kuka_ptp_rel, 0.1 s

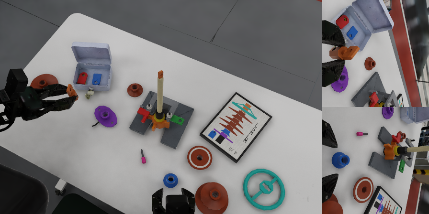R joints -6 -75 55 -137 -60 12 -33, 336 -150 72, 67 38 -64, 50 -87 0, 52. L joints -9 86 -51 -124 66 -2 19, 435 262 110, 77 -34 -54, -43 -90 -4, 24. Camera 157 -213 954, 40 22 -89, 49 -87 0

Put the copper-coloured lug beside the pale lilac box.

R: GRIP(52.1)
L: PTP_REL {A1 1.70, A2 -1.46, A3 -1.30, A4 2.44, A5 -0.85, A6 -3.10, A7 2.24}
L: GRIP(11.2)
